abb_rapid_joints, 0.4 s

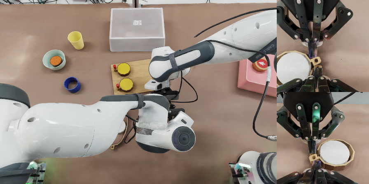R joints 14 46 32 -110 10 110 -145, 210 -125 17, -79 -5 -61, -8 100 2, 0. L joints -78 44 -3 -96 23 141 -102, 161 -143 24, 25 1 -97, 7 -100 1, 0. Camera 19 -15 867, 37 1 -93, 0 -100 0
T_ROB_R: MoveAbsJ [14.0,46.0,31.9,-110.1,10.5,110.3,-144.7], vmax, fine, tool0;
T_ROB_R: g_MoveTo 0.0;
T_ROB_L: MoveAbsJ [-78.3,43.6,-2.6,-95.6,23.0,140.6,-102.2], vmax, fine, tool0;
T_ROB_L: g_MoveTo 0.0;

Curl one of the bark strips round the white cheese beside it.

T_ROB_R: MoveAbsJ [13.2,43.4,32.1,-113.6,10.4,111.1,-144.9], vmax, fine, tool0;
T_ROB_R: g_MoveTo 0.2;
T_ROB_L: MoveAbsJ [-78.1,45.4,-2.6,-93.4,22.9,138.9,-101.7], vmax, fine, tool0;
